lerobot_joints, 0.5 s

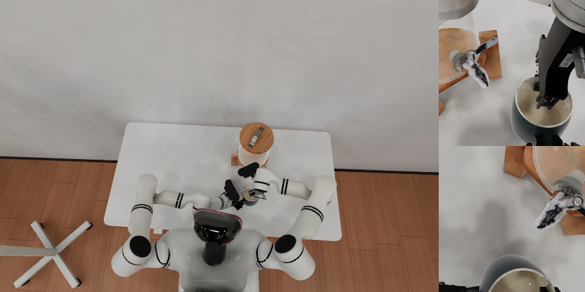R joints 49 81 -142 -107 58 82 52, 292 -199 106, 13 -7 -99, 37 -92 12, 8. L joints -62 -108 156 102 -28 -55 -50, 253 -115 110, 26 -52 -82, -89 -45 0, 15. Camera -20 -36 1354, 41 2 -91, 0 -100 -2
{"right_j1.pos": 49.5, "right_j2.pos": 80.7, "right_j3.pos": -142.0, "right_j4.pos": -106.9, "right_j5.pos": 57.7, "right_j6.pos": 82.4, "right_j7.pos": 52.1, "right_grip.pos": 13, "left_j1.pos": -62.1, "left_j2.pos": -107.9, "left_j3.pos": 156.1, "left_j4.pos": 101.9, "left_j5.pos": -28.3, "left_j6.pos": -55.2, "left_j7.pos": -49.8, "left_grip.pos": 26}

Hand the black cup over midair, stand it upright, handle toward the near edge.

{"right_j1.pos": 49.4, "right_j2.pos": 80.7, "right_j3.pos": -142.0, "right_j4.pos": -106.7, "right_j5.pos": 57.7, "right_j6.pos": 82.5, "right_j7.pos": 52.1, "right_grip.pos": 0, "left_j1.pos": -62.6, "left_j2.pos": -108.0, "left_j3.pos": 156.0, "left_j4.pos": 101.9, "left_j5.pos": -28.5, "left_j6.pos": -55.7, "left_j7.pos": -49.9, "left_grip.pos": 61}
